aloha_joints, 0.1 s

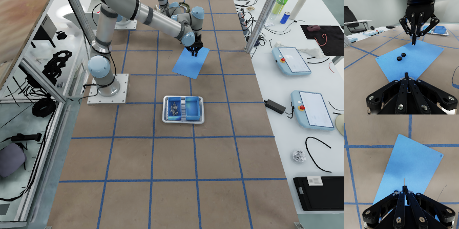R joints 103 -63 97 -125 -90 103, 577 -101 63, 0 0 -100, -100 0 0, 5. L joints -90 -131 -125 19 41 50, 554 42 16, 36 -75 -56, -90 -43 0, 0. Camera 419 -1112 993, 0 48 -88, 100 -1 0
[-1.570, -2.287, -2.183, 0.325, 0.718, 0.868, 0.00, 1.801, -1.104, 1.692, -2.181, -1.572, 1.800, 0.05]

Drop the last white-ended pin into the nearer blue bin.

[-1.569, -2.288, -2.186, 0.323, 0.721, 0.867, 0.00, 1.595, -1.203, 1.816, -2.207, -1.567, 1.666, 0.01]
